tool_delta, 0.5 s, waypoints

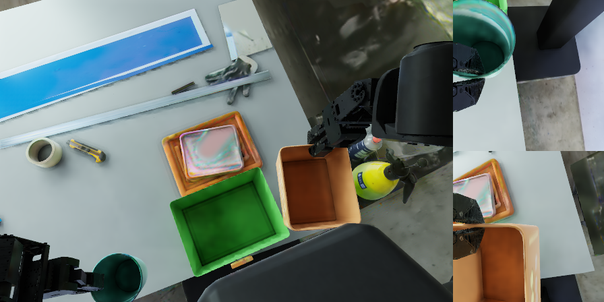R 202 674 204, -20 98 -7, 8 -5 -99, 2. L -283 693 -103, 19 96 -22, -97 14 -21, 5. Camera 986, 0 96 28, 100 0 0

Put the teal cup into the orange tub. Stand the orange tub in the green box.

R444551504513496563498 L500500500500500500495
